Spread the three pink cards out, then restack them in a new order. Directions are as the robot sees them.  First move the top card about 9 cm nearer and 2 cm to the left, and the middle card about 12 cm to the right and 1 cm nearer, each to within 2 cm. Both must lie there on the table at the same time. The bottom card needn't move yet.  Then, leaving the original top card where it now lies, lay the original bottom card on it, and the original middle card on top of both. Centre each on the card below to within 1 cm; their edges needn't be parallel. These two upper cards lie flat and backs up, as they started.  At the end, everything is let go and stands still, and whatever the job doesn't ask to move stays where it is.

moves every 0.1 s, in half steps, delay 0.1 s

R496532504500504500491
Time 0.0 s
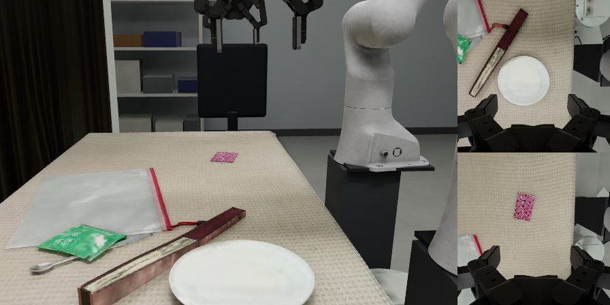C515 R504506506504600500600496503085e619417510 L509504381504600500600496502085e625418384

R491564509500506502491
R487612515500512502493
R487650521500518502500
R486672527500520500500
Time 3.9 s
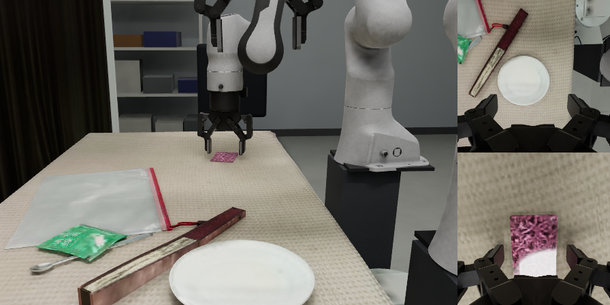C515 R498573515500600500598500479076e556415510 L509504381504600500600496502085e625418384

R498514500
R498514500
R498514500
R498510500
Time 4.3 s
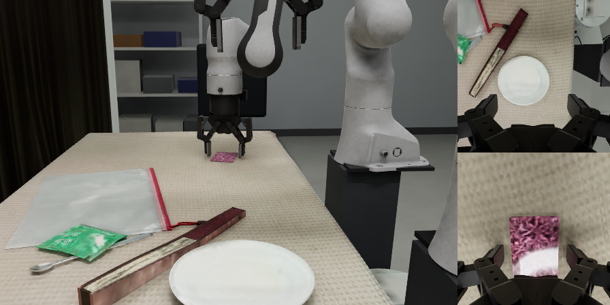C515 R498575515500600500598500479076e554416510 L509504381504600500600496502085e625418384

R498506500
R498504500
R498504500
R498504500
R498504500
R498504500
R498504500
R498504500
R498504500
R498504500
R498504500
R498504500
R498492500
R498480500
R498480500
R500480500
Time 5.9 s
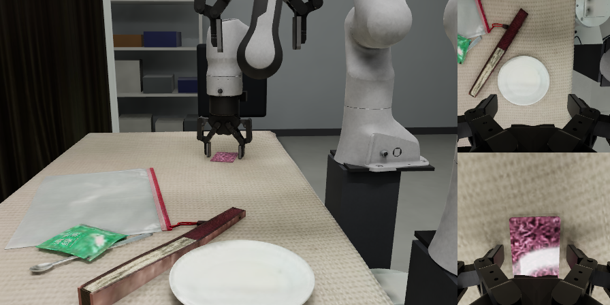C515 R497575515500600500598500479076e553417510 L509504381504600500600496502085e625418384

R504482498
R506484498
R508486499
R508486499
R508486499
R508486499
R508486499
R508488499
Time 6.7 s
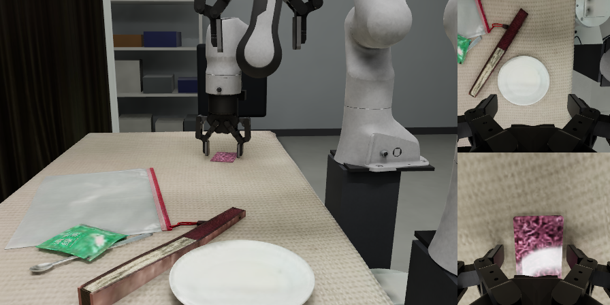C515 R497574515500600500598500480076e554416510 L509504381504600500600496502085e625418384

R508490499
R506494498
R508498501
R508500501
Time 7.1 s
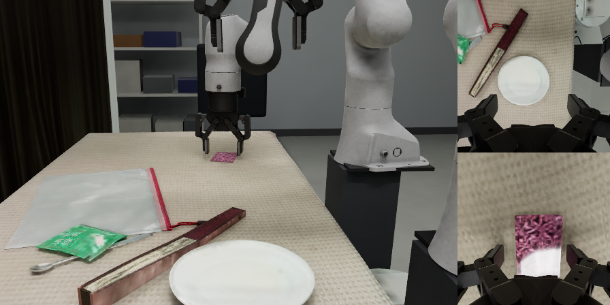C515 R497573515500600500598500481076e555416510 L509504381504600500600496502085e625418384

R508500501
R508500501
R508500501
R508500501
R508500501
R506500500
R506500498
hold
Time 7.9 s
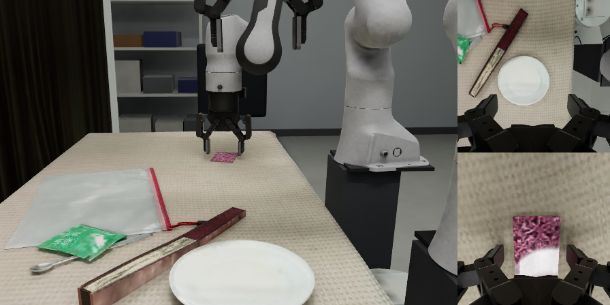C515 R497573515500600500598500481076e556415510 L509504381504600500600496502085e625418384

hold
hold
hold
hold
R498500498500500500471
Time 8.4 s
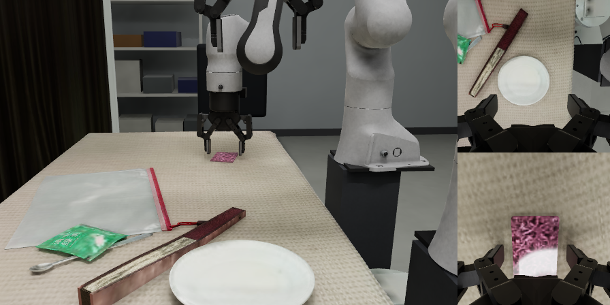C515 R498573515500600500598500481076e556415510 L509504381504600500600496502085e625418384

R498500498500500500471
R498500498500500500474
R498500498500500500483
R498500498500500500491
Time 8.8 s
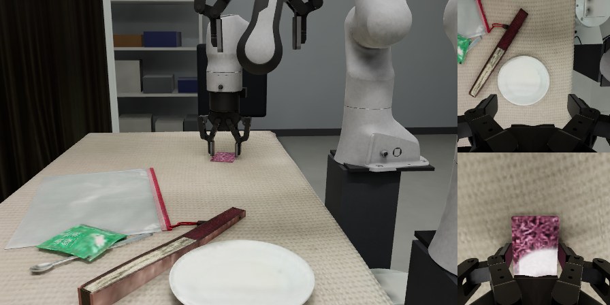C515 R498572515500600500598500481054e556415510 L509504381504600500600496502085e625418384

R500502498500500500493
R500502498500502500493
R500502500500502500493
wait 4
R500490500
R500478500
R526458494500500494490
R553440492501500488490
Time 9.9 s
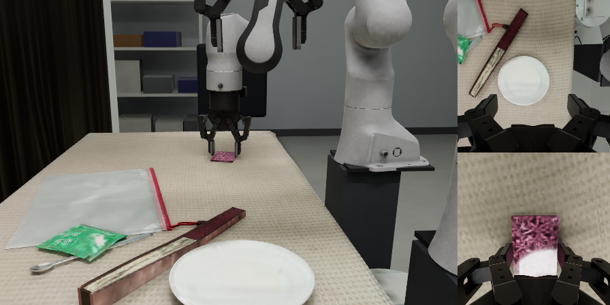C515 R498572515501600499598499481054e558415510 L509504381504600500600496502085e625418384

R579444487501500484490
R589456484501500482490
R585472486501500484490
R571494487503500488490
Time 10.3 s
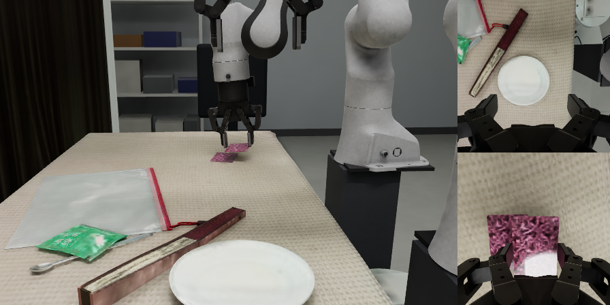C515 R510565513512599498597488481054e570411510 L509504381504600500600496502085e625418384

R555508488503500490490
R543518489505500492490
R533518490505500492490
R525518492504500494490
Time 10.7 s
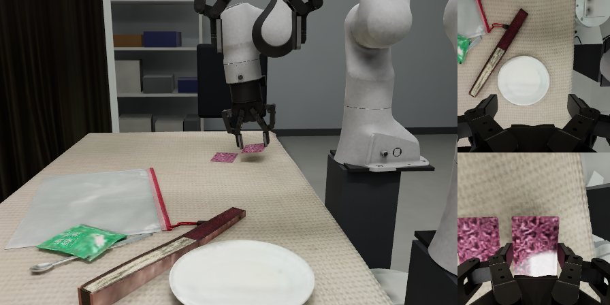C515 R518567512517599498597483481054e574411509 L509504381504600500600496502085e625418384

R517516493504500494490
R510516495
R504518496
R500522496
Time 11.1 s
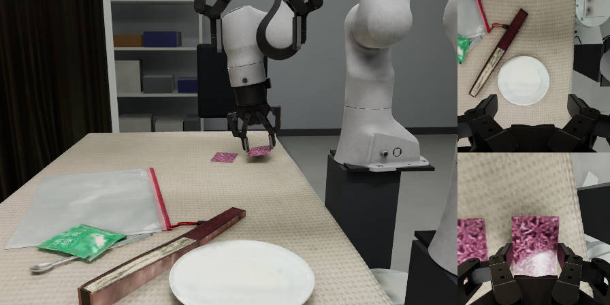C515 R521568511519598498596481481054e573411509 L509504381504600500600496502085e625418384

R496526498
R492524497
R488522497
R486516497
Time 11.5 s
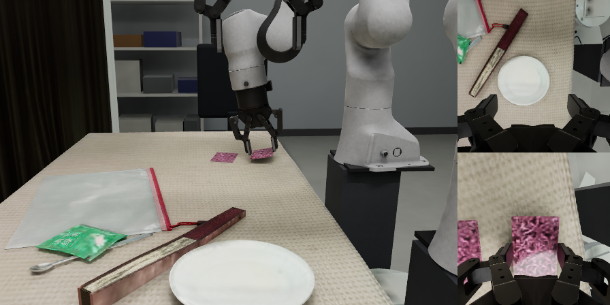C515 R522570511520598498596479481054e571411509 L509504381504600500600496502085e625418384

R484514497
R484510497
R484510497
R484510497
R484510497
R484510497
R484510497
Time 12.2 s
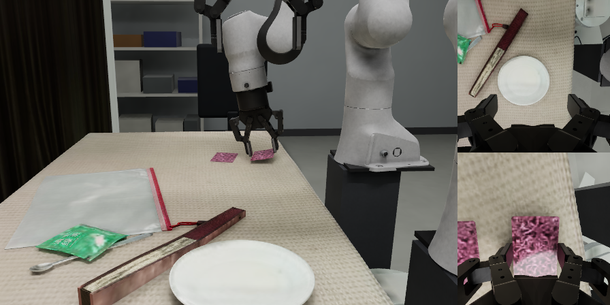C515 R522570511520598498596480481054e570411509 L509504381504600500600496502085e625418384

R486510497
R490508499
R494504502
R496502504
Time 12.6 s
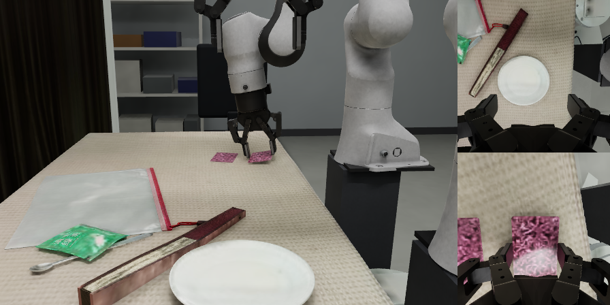C515 R521571511519598499596481481054e568412509 L509504381504600500600496502085e625418384

R496500504
R496500504
R496500504
R496500504
R498500504
R498500504
R498500504
R498500504
R498500504
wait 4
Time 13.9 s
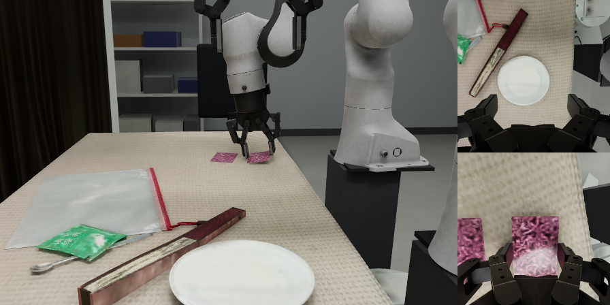C515 R520571511519598499596481481054e567412509 L509504381504600500600496502085e625418384

hold
hold
hold
R500498500500500500522
R500496500500500500522
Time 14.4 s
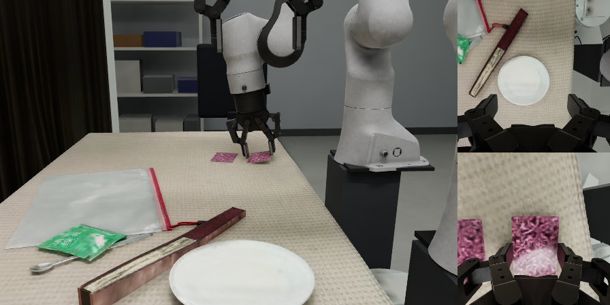C515 R520571511519598499596481480054e567412509 L509504381504600500600496502085e625418384

R500496500500500500522
R500494500500500500514
R500484498500500500506
R502476498
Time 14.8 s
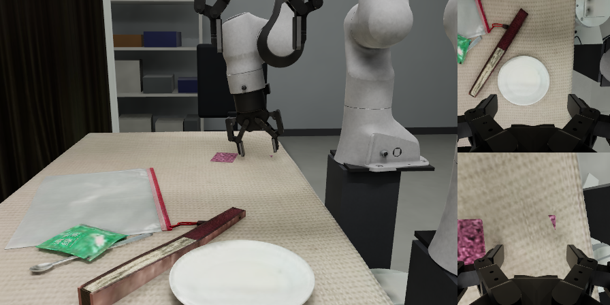C515 R520571511519598499596481480076e568412509 L509504381504600500600496502085e625418384

R476464504500500506500
R449452509499500512500
R451456509499500512500
R441468510499498514500
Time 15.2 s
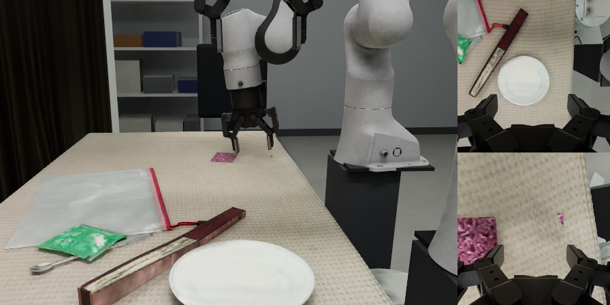C515 R514568512513599499597487480076e569412509 L509504381504600500600496502085e625418384

R439482512499498514500
R443492512499496514500
R447508512499496512500
R455520511499496510500
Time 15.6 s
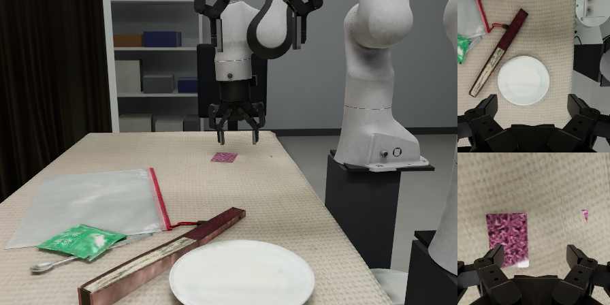C515 R505565513506600500598495479076e568412510 L509504381504600500600496502085e625418384

R463528510499496508500
R469528508500496506500
R473526508
R478520506500496504500
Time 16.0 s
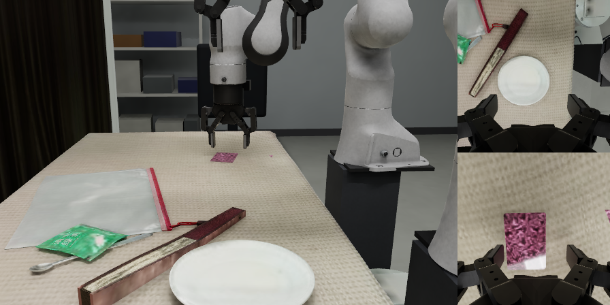C515 R500569514501600500598499479076e562413510 L509504381504600500600496502085e625418384

R481514507
R488514505
R494516504
R498518504
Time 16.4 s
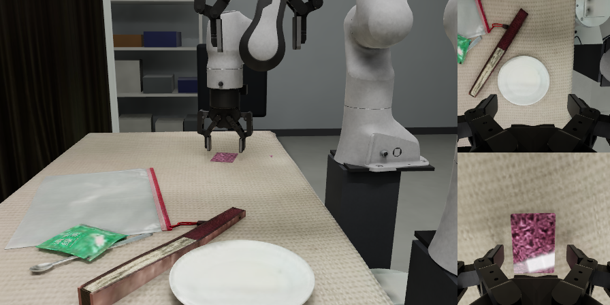C515 R498571514500600500598500480076e558415510 L509504381504600500600496502085e625418384

R498516504
R498512504
R498506504
R498502504
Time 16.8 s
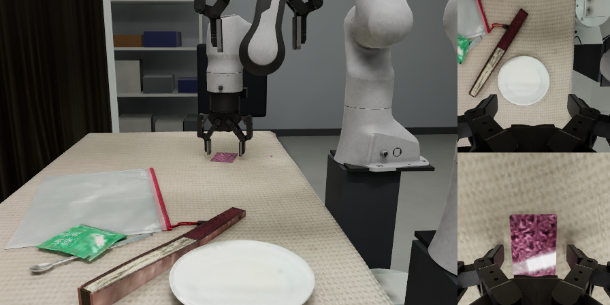C515 R498573514500600501598500480076e556416510 L509504381504600500600496502085e625418384

hold
hold
hold
hold
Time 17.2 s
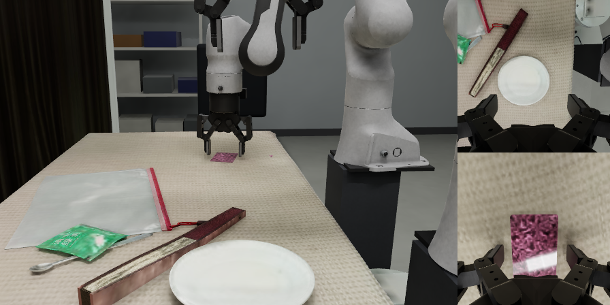C515 R498573514500600501598500481076e555416510 L509504381504600500600496502085e625418384

hold
hold
hold
hold
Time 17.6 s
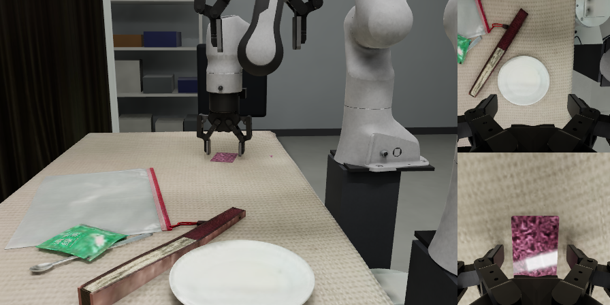C515 R498573515500600500598500481076e555416510 L509504381504600500600496502085e625418384

hold
hold
hold
R500500496500500500471
R500500496500500500471
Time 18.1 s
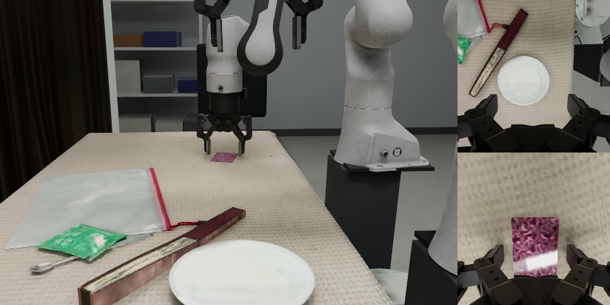C515 R498573515500600500598500481075e555416510 L509504381504600500600496502085e625418384

R500500496500502500474
R500500498500502500483
R500500498500502500491
R502502498500502500493
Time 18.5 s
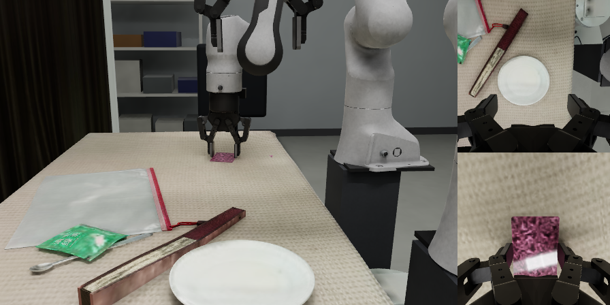C515 R497573515500600500598500481054e556415510 L509504381504600500600496502085e625418384

R502502498500502500493
R502502498500502500493
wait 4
R502488498
R502476498
R502460524
R505442550
R509444577
R511450597
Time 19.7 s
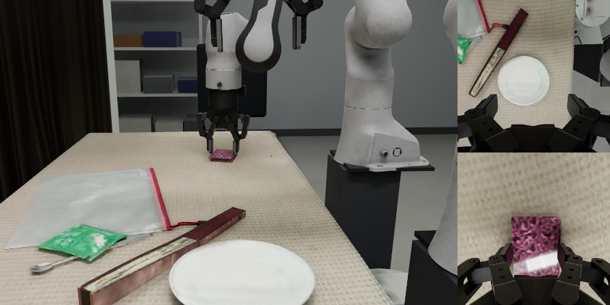C515 R496570520499600500598501479054e558415511 L509504381504600500600496502085e625418384

R512462583
R513478581500494496490
R511488575498494496490
R509492569498494496490
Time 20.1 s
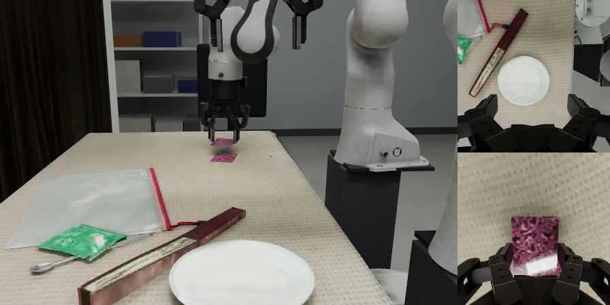C515 R497567531498600500598502478054e562413514 L509504381503600500600496502085e625418384

R506504561498494494490
R505514550498496494490
R503520540498496494490
R502522534498496494490
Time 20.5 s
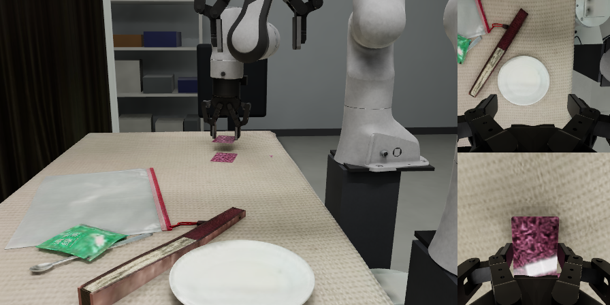C515 R498568540498600500598502479054e561414516 L509504381503600500600496502085e625418384

R500518530
R498516528
R497510522
R497510516
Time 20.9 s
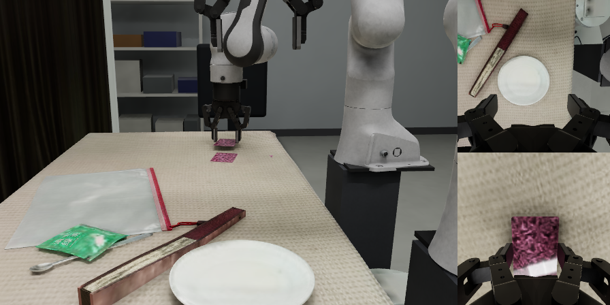C515 R499570543500600500598500479054e557415517 L509504381503600500600496502085e625418384

R495512512
R495516510
R495514508
R496510506
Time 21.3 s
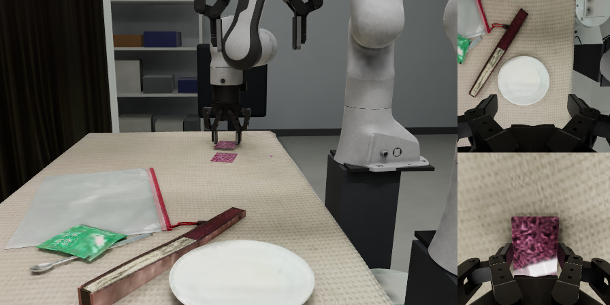C515 R499572544500600500598500479054e555416518 L509504381503600500600496502085e625418384

R494504506
R494500504
R494498504
R494498504
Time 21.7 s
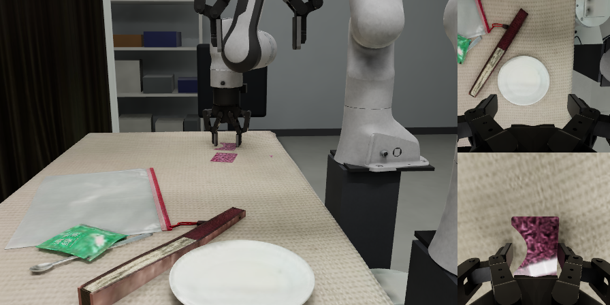C515 R499573544501600500598499479054e554417518 L509504381503600500600496502085e625418384

R494498504
R494498504
R494498504
R494498504
R496498504
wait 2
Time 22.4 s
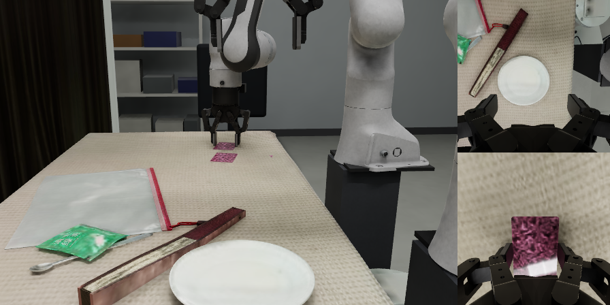C515 R498573545500600500598500481054e554417518 L509504381503600500600496502085e625418384

hold
hold
hold
R502498498500500500522
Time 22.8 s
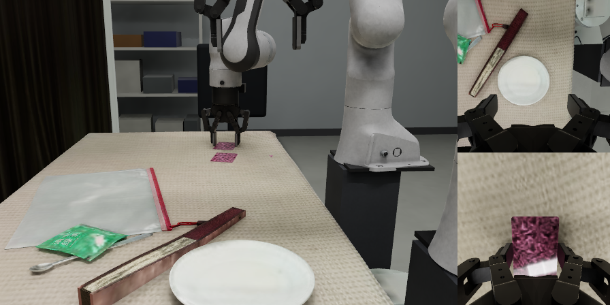C515 R498573545500600500598500481054e554417518 L509504381503600500600496502085e625418384

R502498498500500500522
R502496498500500500522
R502496498500500500514
R502486498500500500506
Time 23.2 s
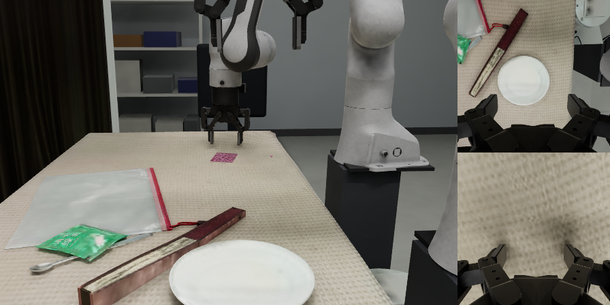C515 R498573545500600500598500481076e554417518 L509504381503600500600496502085e625418384

R502476498
R500462472
R502450444
R504454444
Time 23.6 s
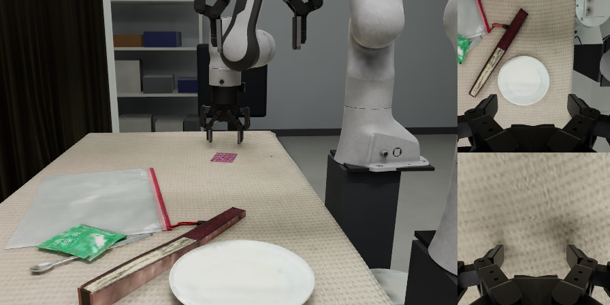C515 R497571544500600500598500481076e555416518 L509504381503600500600496502085e625418384

R509462424
R514472411
R517480421
R518488413
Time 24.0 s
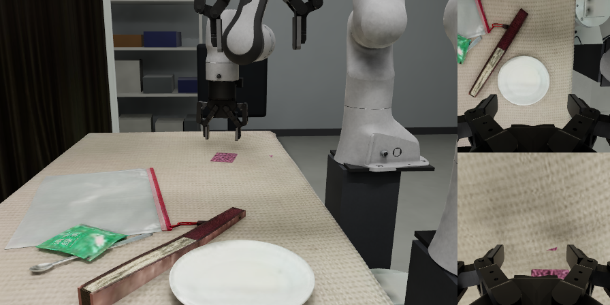C515 R496568534499600500598501482076e559415515 L509504381503600500600496502085e625418384

R516492417
R515494425
R513500433
R512506445
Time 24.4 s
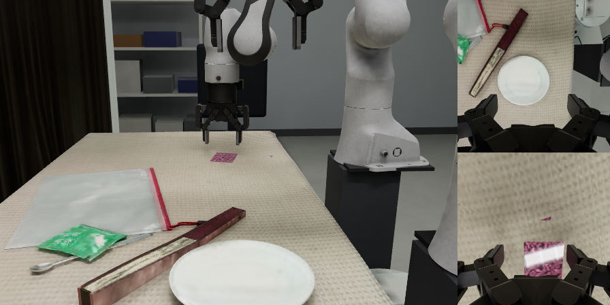C515 R496569524500600499598499482076e560414512 L509504381503600500600496502085e625418384

R511510455
R511512461
R508514466
R506514470
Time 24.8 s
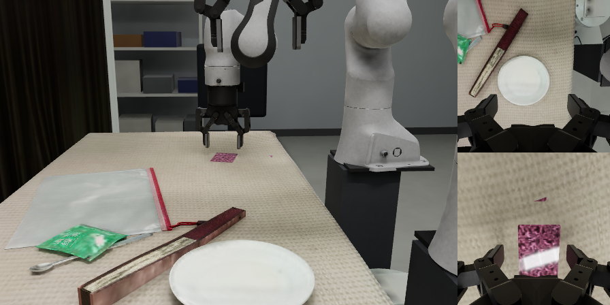C515 R497570518501600499598499482076e559414511 L509504381503600500600496502085e625418384

R506510476
R505512482
R505516488
R505518490
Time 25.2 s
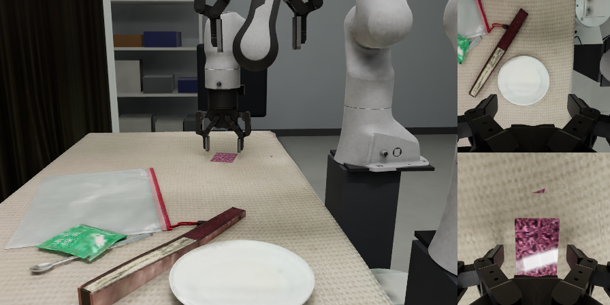C515 R497572516501600499598499482076e557415510 L509504381503600500600496502085e625418384

R505518490
R505512490
R503508490
R501504490
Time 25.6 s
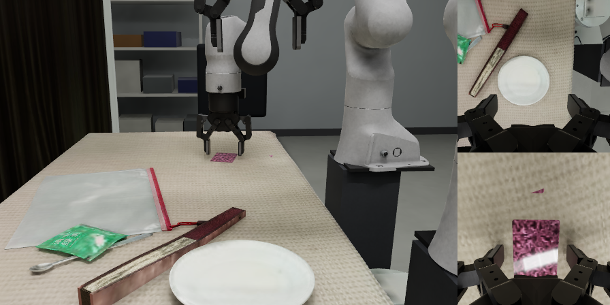C515 R498574516501600499598499482076e555416510 L509504381503600500600496502085e625418384

R501500490
R501500490
R501500490
R501500490
R501500490
R501500490
R501500490
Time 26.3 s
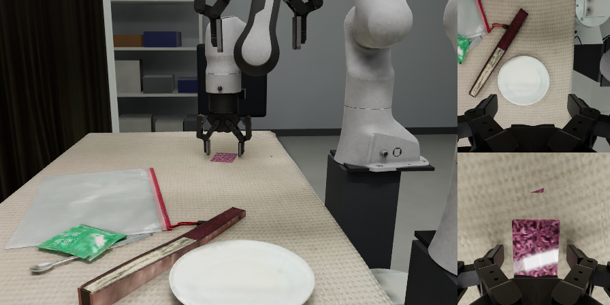C515 R497574516501600499598499481076e554416510 L509504381503600500600496502085e625418384

R503500492
R504500496
R504500500
R504500502
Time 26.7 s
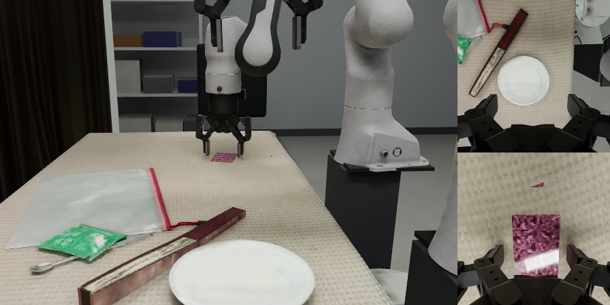C515 R497574515500600500598500481076e554416510 L509504381503600500600496502085e625418384

R504500502
R504500502
R502500504
R502498504
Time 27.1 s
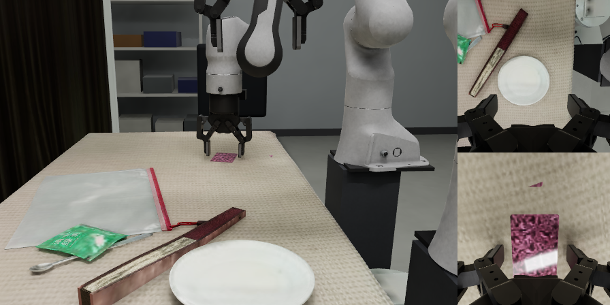C515 R498574514500600500598500481076e554416510 L509504381503600500600496502085e625418384

R500498504
R500498504
R500498504
R500498504500500500471
R500498504500500500471
R500498504500500500474
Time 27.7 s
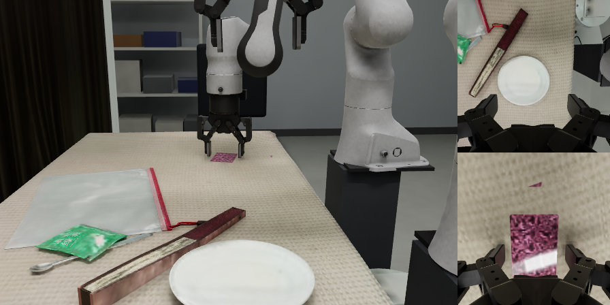C515 R498574514500600500598500481065e554416510 L509504381503600500600496502085e625418384

R500498504500500500483
R500500504500500500491
R500502504500500500493
R500502504500500500493
